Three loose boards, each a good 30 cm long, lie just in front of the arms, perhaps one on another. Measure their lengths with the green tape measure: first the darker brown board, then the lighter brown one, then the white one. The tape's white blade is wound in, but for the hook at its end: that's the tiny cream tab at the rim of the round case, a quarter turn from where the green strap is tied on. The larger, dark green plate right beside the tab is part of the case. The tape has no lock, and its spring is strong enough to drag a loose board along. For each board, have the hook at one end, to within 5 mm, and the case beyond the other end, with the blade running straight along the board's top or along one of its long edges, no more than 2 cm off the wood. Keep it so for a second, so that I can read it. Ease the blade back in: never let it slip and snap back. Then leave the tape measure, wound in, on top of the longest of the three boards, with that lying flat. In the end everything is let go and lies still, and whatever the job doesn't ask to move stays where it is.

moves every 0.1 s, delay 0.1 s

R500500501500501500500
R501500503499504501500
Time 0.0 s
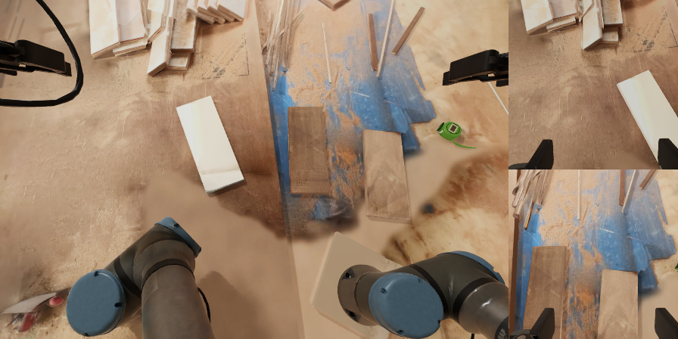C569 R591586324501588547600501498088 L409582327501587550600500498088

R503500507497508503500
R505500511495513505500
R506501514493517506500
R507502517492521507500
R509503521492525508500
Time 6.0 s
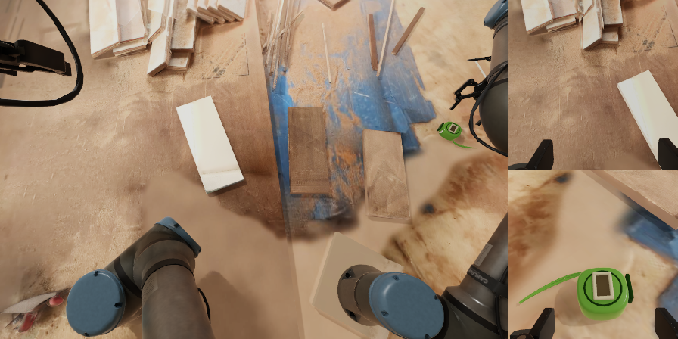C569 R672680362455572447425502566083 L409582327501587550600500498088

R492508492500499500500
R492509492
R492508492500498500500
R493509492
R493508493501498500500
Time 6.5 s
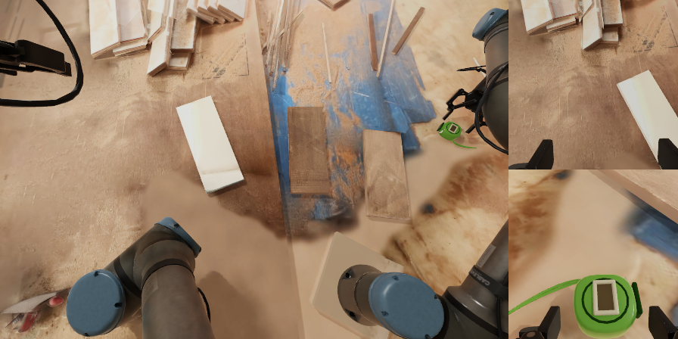C569 R669686358456571446424503565079 L409582327501587550600500498088

R494507494
R495505495
R497501497500500500460
R499499499500500500460
R500497501501500500460
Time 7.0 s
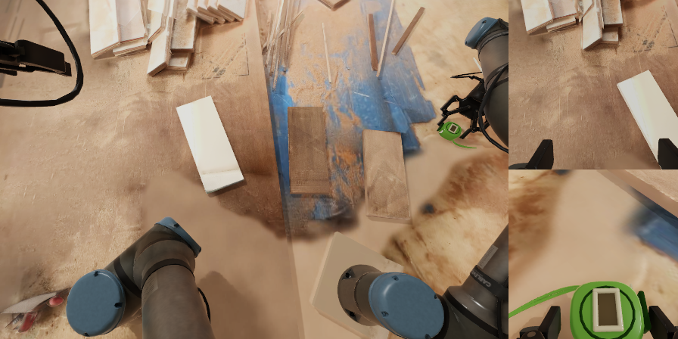C569 R667689355456571445423502564070 L409582327501587550600500498088

R500498502501500500460
R500498501501500500460
R500498501500500500460
R500499500500500500460
hold
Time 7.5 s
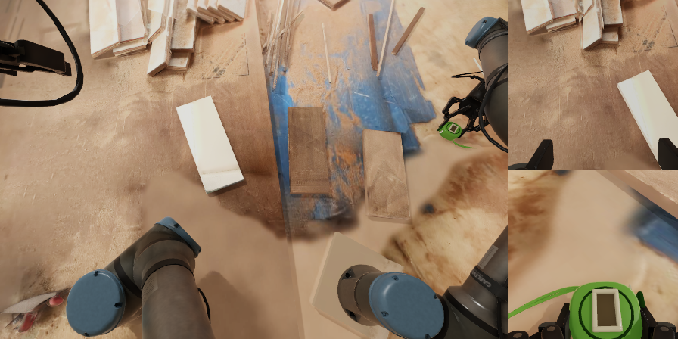C569 R667689355456572446423502564058 L409582327501587550600500498088

hold
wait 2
R494493499500501499490
R488487497
R474477494499507496490
R466472492499512493490
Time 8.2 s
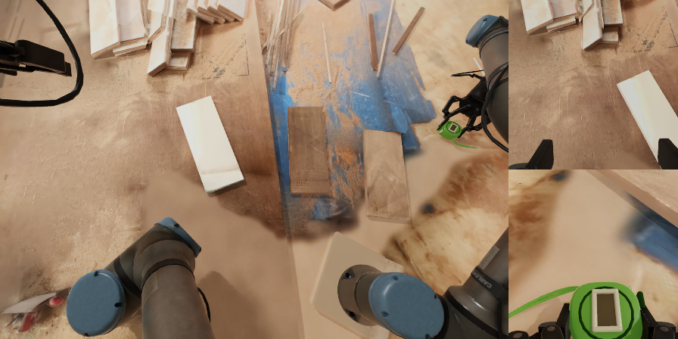C569 R664686355456572446424503565058 L409582327501587550600500498088

R456465489498518490490
R452463488498519490490
R449462486498520490490
R448463486498520489490
R448463486498520489490
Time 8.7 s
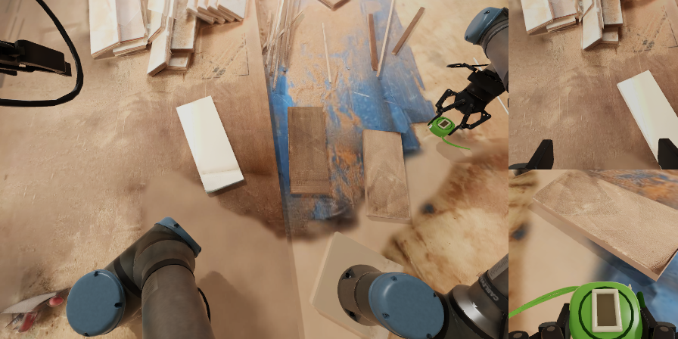C569 R644671349454577456446515583058 L409582327501587550600500498088

R448463487498520489490
R449463487498520490490
R449464487498520489490
R448464487498520489490
R448464487498520489490
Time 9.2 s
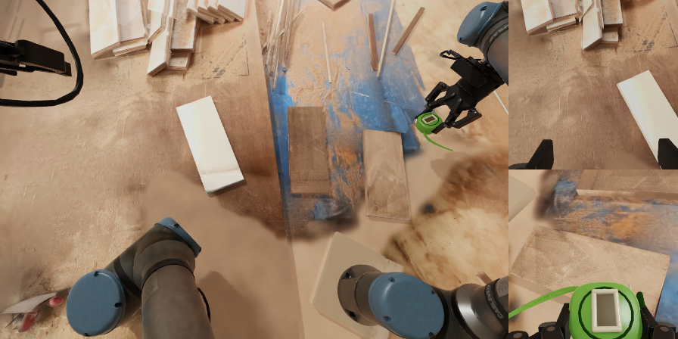C569 R621655343455583467478525594058 L409582327501587550600500498088

R448463486498520490490
R448463486498520490490
R448464486498520489490
R448465486498520489490
R448465486498520489490
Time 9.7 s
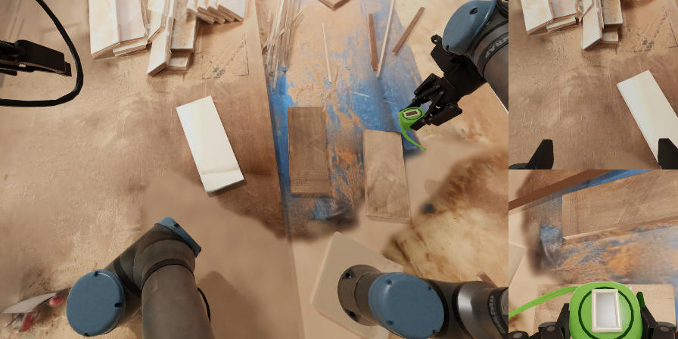C569 R597639337461590478512529595058 L409582327501587550600500498088

R449464486498520490490
R448464486498520489490
R448465485498520489490
R449466485497520489490
R450466486497520490490
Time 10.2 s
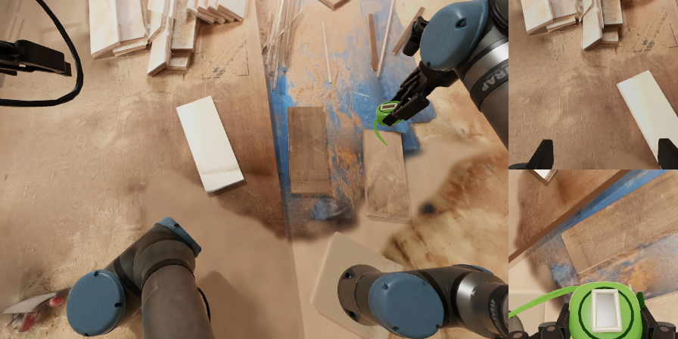C569 R574623330471595485546527585058 L409582327501587550600500498088

R458470489498516492490
R465475491499513493490
R481486494500507496490
R489492497500504498490
R498497499
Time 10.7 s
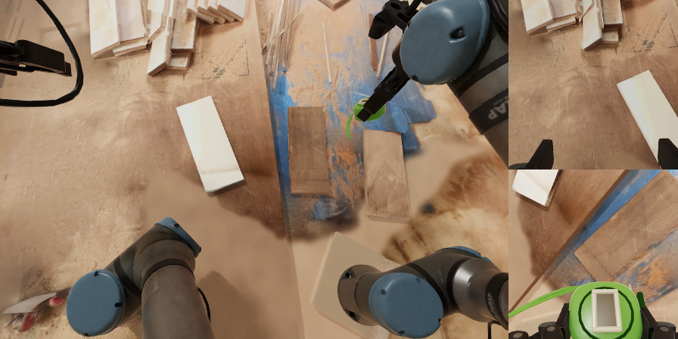C569 R558612326479597488565523572058 L409582327501587550600500498088

hold
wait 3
L502500502
L507499506499500497500
L515498513498500493500
L523496520496499488500
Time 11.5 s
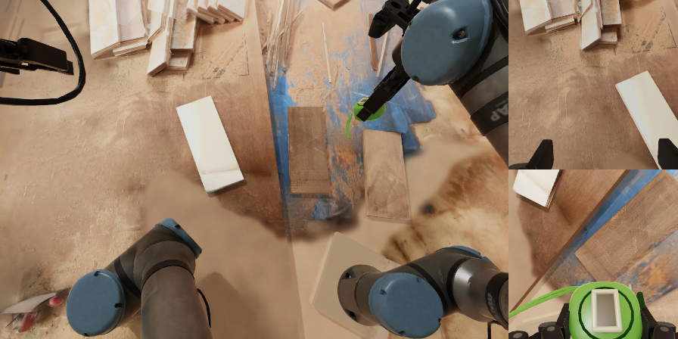C569 R558612325479597488566523572058 L410582328502587549600498498088

L533496527494499485500
L542497532491499482500
L552499536488499481500
L561501538485498480500
L572505539481497481500
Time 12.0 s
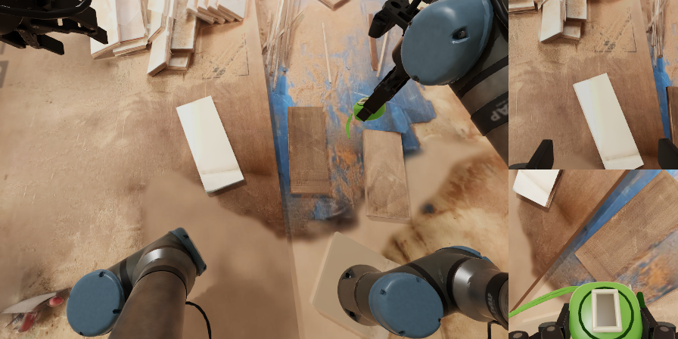C569 R558612325479597488566523572058 L428581341524589538596474502088

L582509538478496481500
L592514534475496483500
L600519528472496486500
L608524520470497490500
L613528512469496494500
